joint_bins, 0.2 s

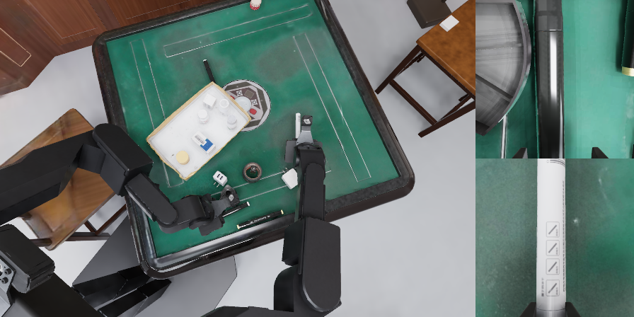R joints -62 29 83 -53 -72 8 39, 621 -191 55, 43 28 -86, 55 -83 0, 14. L joints 44 -1 -94 99 59 67 -61, 293 -121 36, 17 -26 -95, -49 -86 15, 33. Camera 292 -211 926, 20 16 -97, 60 -80 -1

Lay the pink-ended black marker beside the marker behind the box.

128 128 128 128 128 128 128 22 126 128 129 124 128 125 130 83
